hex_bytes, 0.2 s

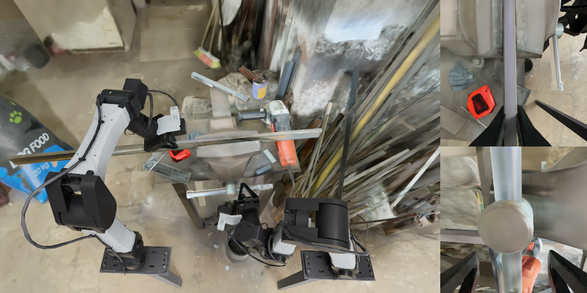R 70 843 329, -17 17 97, 1 -98 17, 67. L -147 692 427, 55 84 5, 10 -1 -99, 10. Camera 892, -1 86 52, 100 1 0

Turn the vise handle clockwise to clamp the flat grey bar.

7CB80683180B7DC7F7539800800800800800800FFF
